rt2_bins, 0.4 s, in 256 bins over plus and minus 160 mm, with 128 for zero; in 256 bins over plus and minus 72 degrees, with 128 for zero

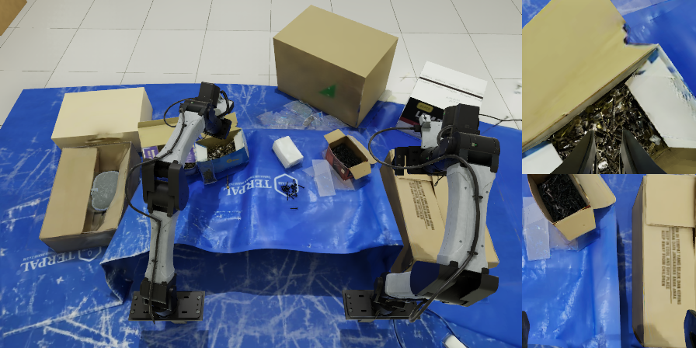R 282 -360 304, 48 -1 -88, -3 -100 -1, 98. L 550 171 124, 44 -18 -88, -39 -92 0, 17. Camera -185 32 988, 54 0 -84, 0 -100 -1

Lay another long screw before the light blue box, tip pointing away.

0 128 128 128 128 128 128 0 127 128 95 128 130 129 209
